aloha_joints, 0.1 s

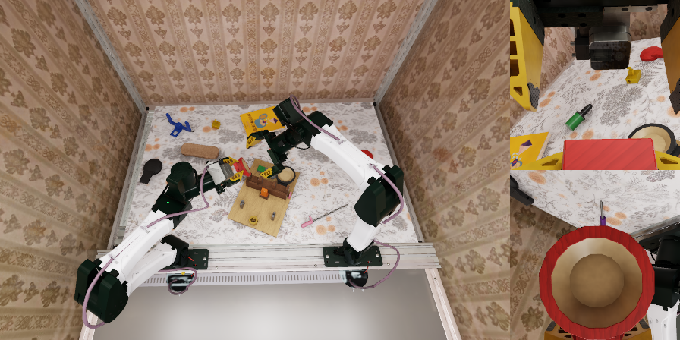R joints 36 100 97 -59 -43 101, 262 24 260, -12 75 -64, -83 -43 -35, 92. L joints -28 47 28 11 32 25, 230 84 265, 49 -86 -12, -84 -43 -34, 29. Camera -169 16 958, 49 2 -87, -1 -100 -3
[-0.495, 0.828, 0.495, 0.200, 0.555, 0.433, 0.31, 0.626, 1.737, 1.698, -1.035, -0.756, 1.756, 0.99]

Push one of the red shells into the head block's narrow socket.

[-0.494, 0.823, 0.495, 0.210, 0.547, 0.429, 0.00, 0.626, 1.737, 1.698, -1.035, -0.756, 1.756, 1.00]
